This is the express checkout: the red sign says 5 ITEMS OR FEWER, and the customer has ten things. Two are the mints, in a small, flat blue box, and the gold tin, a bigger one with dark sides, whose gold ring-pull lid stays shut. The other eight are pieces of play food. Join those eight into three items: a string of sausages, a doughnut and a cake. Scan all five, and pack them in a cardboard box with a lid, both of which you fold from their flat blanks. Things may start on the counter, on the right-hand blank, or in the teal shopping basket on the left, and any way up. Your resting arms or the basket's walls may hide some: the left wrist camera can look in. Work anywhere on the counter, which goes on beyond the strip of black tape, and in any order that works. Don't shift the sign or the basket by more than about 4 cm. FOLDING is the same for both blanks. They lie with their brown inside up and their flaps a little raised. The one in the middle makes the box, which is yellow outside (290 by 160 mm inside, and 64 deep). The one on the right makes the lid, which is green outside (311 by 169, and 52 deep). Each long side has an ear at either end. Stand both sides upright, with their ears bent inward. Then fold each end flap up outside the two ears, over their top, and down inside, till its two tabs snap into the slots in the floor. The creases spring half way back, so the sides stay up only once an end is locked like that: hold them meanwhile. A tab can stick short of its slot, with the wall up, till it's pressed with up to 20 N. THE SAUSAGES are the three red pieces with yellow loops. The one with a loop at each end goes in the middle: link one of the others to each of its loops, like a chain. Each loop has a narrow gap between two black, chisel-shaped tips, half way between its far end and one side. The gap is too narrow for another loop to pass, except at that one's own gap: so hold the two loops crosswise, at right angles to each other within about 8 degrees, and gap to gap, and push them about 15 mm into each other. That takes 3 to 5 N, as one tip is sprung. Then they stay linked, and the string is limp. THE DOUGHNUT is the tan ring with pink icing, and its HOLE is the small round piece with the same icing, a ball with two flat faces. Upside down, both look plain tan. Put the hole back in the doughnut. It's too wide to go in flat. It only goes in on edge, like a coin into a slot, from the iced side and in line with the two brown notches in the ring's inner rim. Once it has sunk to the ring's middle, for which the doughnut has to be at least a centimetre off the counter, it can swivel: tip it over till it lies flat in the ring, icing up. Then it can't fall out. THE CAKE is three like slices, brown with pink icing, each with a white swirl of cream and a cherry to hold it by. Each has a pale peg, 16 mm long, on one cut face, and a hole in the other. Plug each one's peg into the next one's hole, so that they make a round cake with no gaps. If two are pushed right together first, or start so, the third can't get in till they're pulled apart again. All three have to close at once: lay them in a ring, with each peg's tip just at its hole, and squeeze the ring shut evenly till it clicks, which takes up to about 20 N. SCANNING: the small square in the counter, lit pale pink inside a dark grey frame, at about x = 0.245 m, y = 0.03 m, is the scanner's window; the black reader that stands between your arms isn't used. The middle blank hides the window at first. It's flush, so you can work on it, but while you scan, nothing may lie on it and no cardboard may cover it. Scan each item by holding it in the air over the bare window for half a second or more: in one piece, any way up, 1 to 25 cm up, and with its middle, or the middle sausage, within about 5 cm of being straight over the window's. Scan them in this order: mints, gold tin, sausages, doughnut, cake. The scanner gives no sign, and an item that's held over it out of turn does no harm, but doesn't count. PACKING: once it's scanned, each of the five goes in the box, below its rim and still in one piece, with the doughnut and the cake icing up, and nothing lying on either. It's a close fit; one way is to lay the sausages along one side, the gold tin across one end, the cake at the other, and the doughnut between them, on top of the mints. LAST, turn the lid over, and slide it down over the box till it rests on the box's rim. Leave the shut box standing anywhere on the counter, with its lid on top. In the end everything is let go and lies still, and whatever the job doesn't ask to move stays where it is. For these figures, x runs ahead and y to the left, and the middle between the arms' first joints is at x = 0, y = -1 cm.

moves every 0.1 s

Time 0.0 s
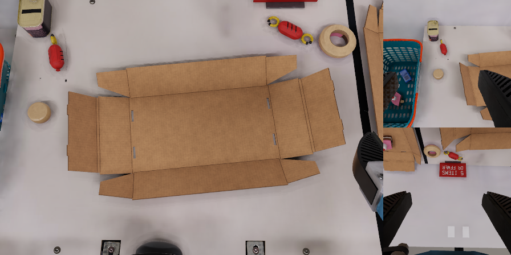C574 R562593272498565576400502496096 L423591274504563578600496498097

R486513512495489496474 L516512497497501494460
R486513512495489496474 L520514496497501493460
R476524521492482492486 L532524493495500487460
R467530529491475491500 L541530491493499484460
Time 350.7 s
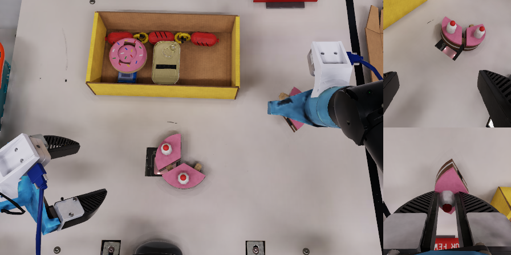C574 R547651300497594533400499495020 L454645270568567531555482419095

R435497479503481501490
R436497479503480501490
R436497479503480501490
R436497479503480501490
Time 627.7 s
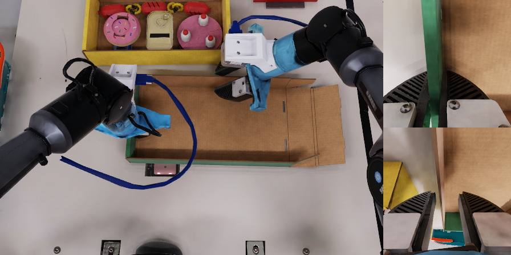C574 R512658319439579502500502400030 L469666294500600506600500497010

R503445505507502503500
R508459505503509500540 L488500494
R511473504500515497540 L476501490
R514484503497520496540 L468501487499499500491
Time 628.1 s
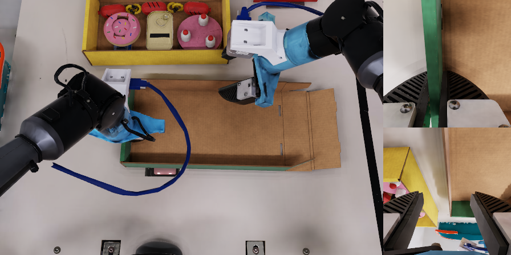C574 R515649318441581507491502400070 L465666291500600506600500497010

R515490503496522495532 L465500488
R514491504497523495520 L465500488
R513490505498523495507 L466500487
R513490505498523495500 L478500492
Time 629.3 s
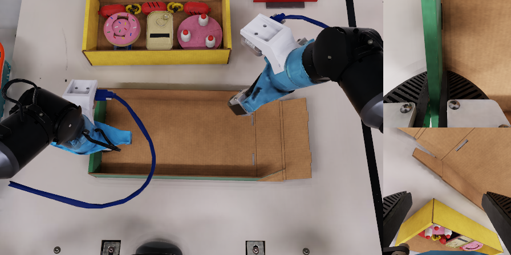C574 R529650313474594522427496432095 L452666287500600505600501497010

R505496507504513499500
R502497508505508500500
R501497509505506501500
R501496509505505502500
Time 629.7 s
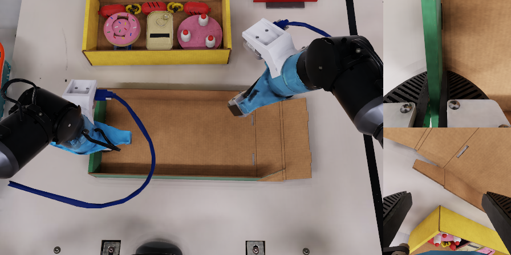C574 R531652312478595524421497438095 L452666287500600505600500497010

R501496509505505502500
R500495509505504501500
R500493509505503501500
R499491510505502502500
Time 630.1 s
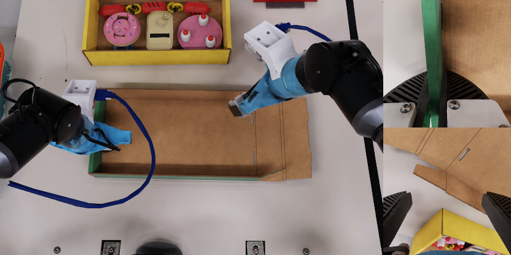C574 R532654312479595524420498441095 L452666287500600505600500497010

R498490509505502502500
R497490509505502502500
R498490509505501502500
R498490509505501502500
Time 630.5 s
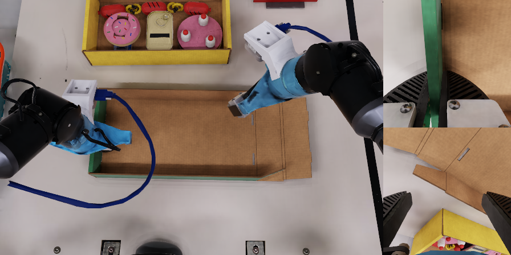C574 R531654312479595525419498441095 L452666287500600505600500497010

R498490509505501502500
R497490509505501502500
R497489509505501502500
R497489509505501502500
R498489509505501502500
R498490509505501502500
R498489509505501502500
R502488508505495502500
R505487507505489502500 L500499500
R505488507505490502500
R501488506504495502500
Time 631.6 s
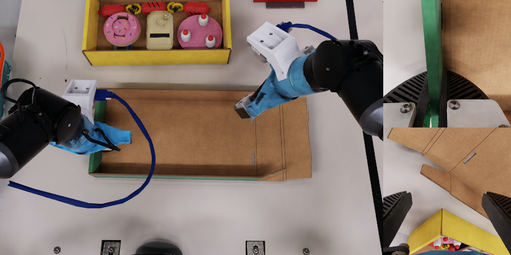C574 R533654312477594524425499434095 L452666287500600505600500497010

R498501505502499501500
R498514505500501500500
R498525505499501499500
R498531507498501498500
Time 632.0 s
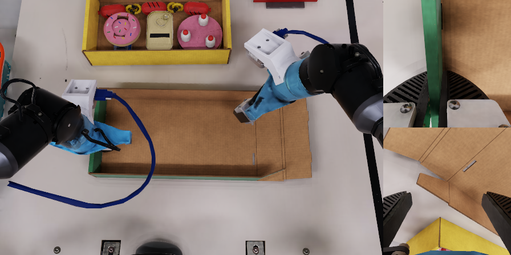C574 R534660311479596520426497433095 L452666287500600505600500497010

R498519509
R498506510
R496497497504506501500
R494495483504511502500
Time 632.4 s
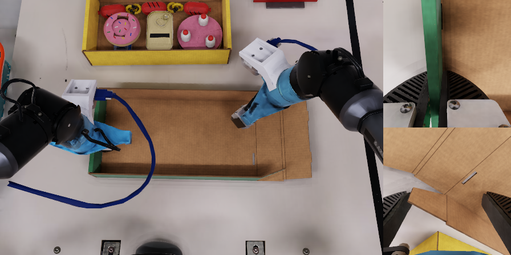C574 R533665310481597517425497434095 L452666287500600505600500497010

R492495474504512502500
R489492473505511502500
R481490477505507502500
R475490480505504502500
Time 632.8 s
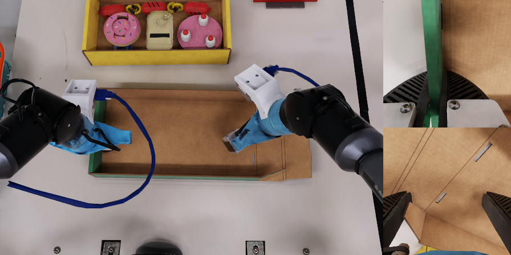C574 R530666296484597519419498442095 L452666287500600505600500497010

R480490492505503503500
R488490501505502503500
R497478509506502504500
R502466512507501504500
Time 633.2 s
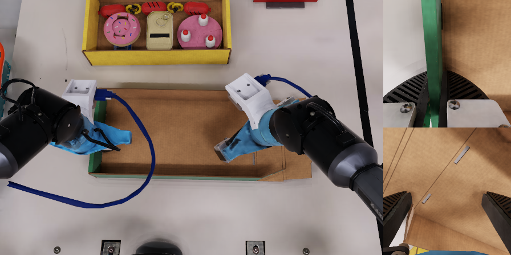C574 R527665293484597520418498443095 L452666287500600505600500497010

R505458513507501504500
R506454514507501504500
R504465497505501503500
R501478479504501503500
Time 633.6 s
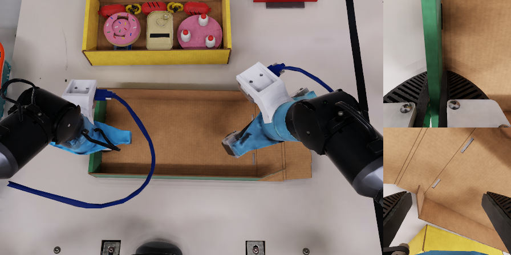C574 R529655293482595524418500443095 L452666287500600505600500497010

R500487470503502503500
R499493464502502502500
R500494463502501502500
R500494466502501502500
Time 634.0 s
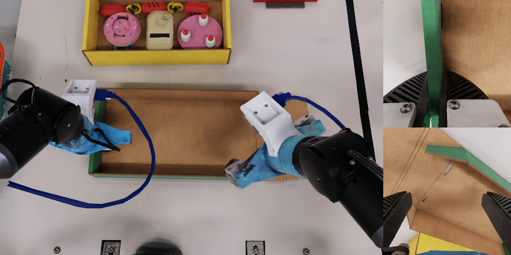C574 R530654280482595524418499443095 L452666287500600505600500497010

R500494465502500502500
R500494463502499502500
R500494465502499502500
R500499465501498502500
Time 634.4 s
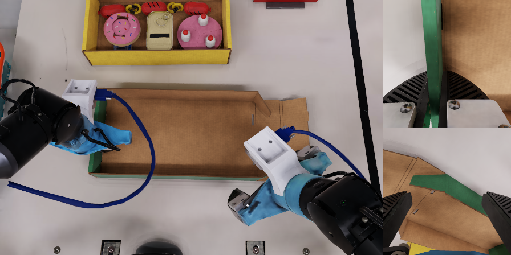C574 R531654267482595524419499441095 L452666287500600505600500497010

R499505465501497501500
R499505474
R499516487499500500500
R498526498497501499500
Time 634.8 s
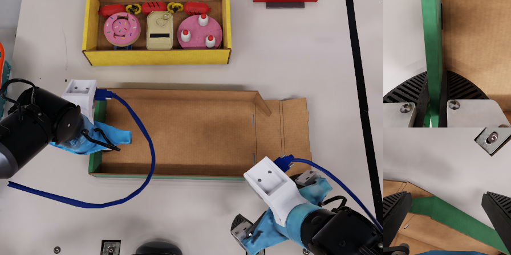C574 R532659257484596521421500439095 L452666287500600505600500497010

R495524504
R493512507
R493502508502501503500
R489496519502501504500
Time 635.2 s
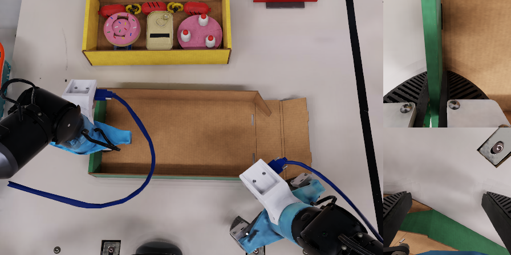C574 R533665257486597518421500438095 L452666287500600505600500497010

R486495530502501503500
R479493537503501504500
R472491540504501505500
R477491530504501505500
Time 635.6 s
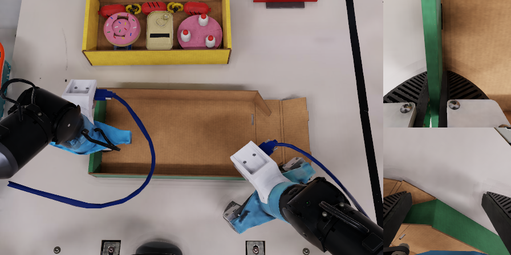C574 R530666264487598517421500439095 L452666287500600505600500498010

R483492520504501505500
R488492514504501505500
R489491512504501505500
R496488499504500505500
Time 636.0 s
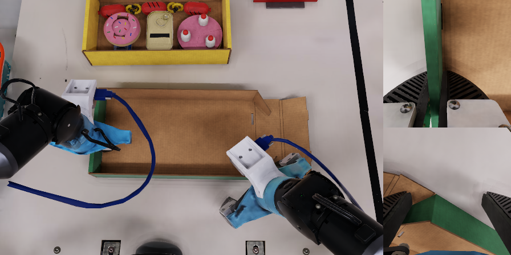C574 R529666265487598517421500439095 L452666287500600505600500498010

R502485485505499506500
R504485481505499506500
R513488476503498505500
R519489474502497504500
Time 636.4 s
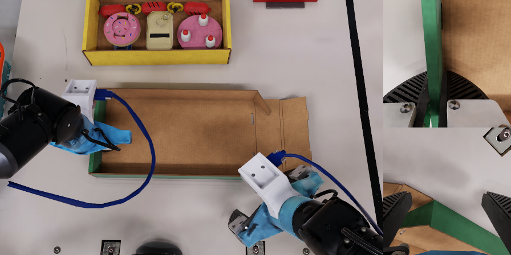C574 R532663259483596521423500436095 L452666287500600505600500498010

R517490479502497504500
R523494488502496504500
R527496497503495504500
R527497501503494504500
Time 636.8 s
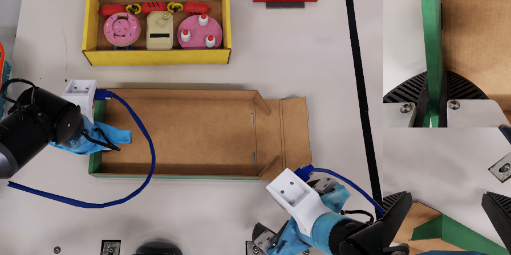C574 R542663254481596521425499434095 L452666287500600505600500498010

R515496501503494504500
R510495503504496504500
R510495504504498504500
R511495505504499503500
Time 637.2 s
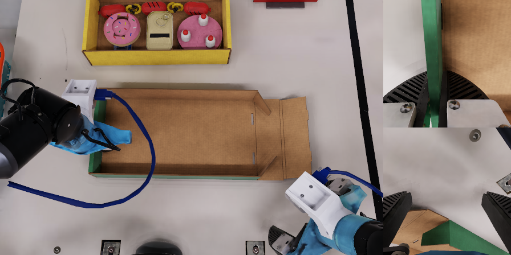C574 R548663254478595521428498431095 L452666287500600505600500498010

R509495504504499503500
R507495505505499503500
R506495505504499503500
R505495505504499502500
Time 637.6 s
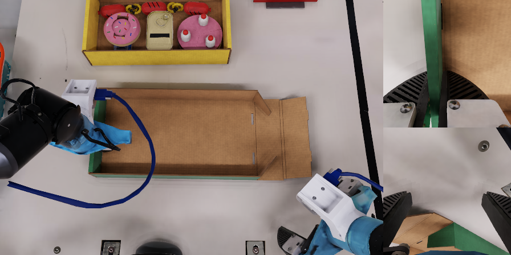C574 R552663253476595522429498430095 L452666287500600505600500498010

R505494505504500502500
R505495505504500502500
R503495505504500502500
R500495505503500502500
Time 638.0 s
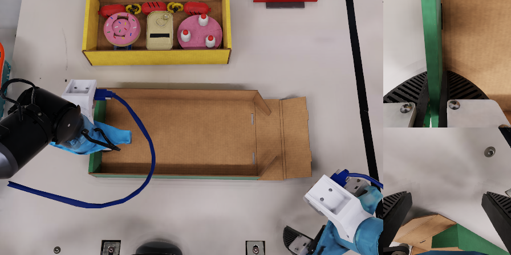C574 R554663254476594523429499430095 L452666287500600505600500498010

R498495506503500502500
R497494506503501502500
R498494506503501502500
R498494506503501502500
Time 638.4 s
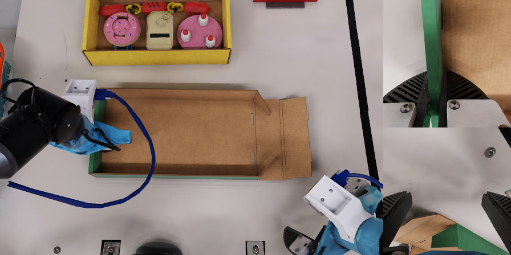C574 R554663254475594523429499429095 L452666287500600505600500498010

R498494506503501502500
R497494506504501501500
R498494507504501501500
R498494506503501502500
